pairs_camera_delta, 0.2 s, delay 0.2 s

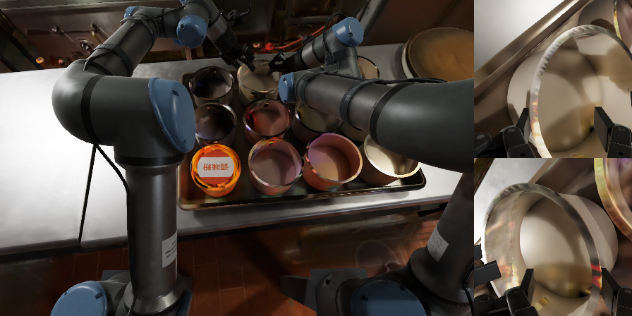R 138 -288 853, -49 11 86, 71 62 33, 62. L 36 -338 877, 56 44 70, 68 24 -69, 61. Camera 766, 0 -44 -90

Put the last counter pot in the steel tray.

R: position x=-1 y=+1 z=+1 rotation rx=+0.3 ry=-0.3 rz=+0.0 grip=-1 | L: position x=+3 y=+4 z=+5 rotation rx=-0.4 ry=+0.4 rz=+0.2 grip=+1
